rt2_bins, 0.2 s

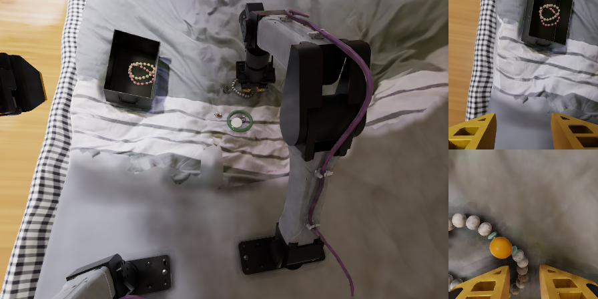R 453 -197 10, 8 -15 -99, -16 -98 13, 18. L 277 217 318, 50 -1 -87, -1 -100 1, 39. Camera 72 -4 591, 32 -12 -94, -15 -99 8

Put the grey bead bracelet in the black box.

0 128 127 126 128 128 128 205 128 128 128 128 128 128 152
